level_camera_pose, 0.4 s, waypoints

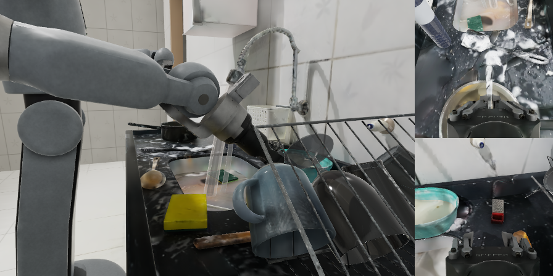R 195 191 459, 76 64 6, 10 -2 -100, 55. L -143 125 1109, 26 88 -41, -93 11 -36, 9. Camera 245, 0 20 98, 100 0 0
R549548365576564506510498400055 L464531527526588459407511464009

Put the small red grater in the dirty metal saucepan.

R558550361577564501501499400056 L463533534522589461409504459000
